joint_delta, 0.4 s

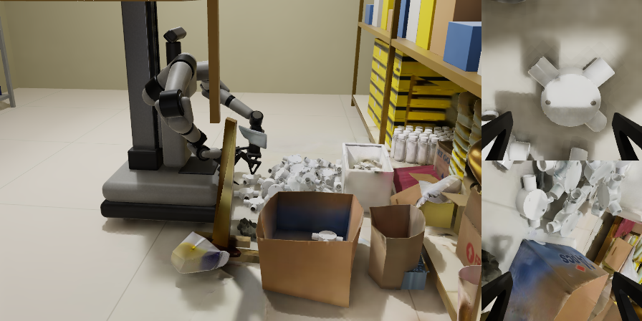R joints -41 71 -106 -134 -45 53 5, 283 -134 213, 73 21 -65, 56 37 74, 89. L joints -2 69 -26 -112 -66 -53 -52, 280 278 75, -9 -3 -100, -17 99 -1, 89. Camera 462 -1811 885, -11 93 -34, 99 11 0

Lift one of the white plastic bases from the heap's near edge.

R515497507498503511500500 L504480504520477493508500
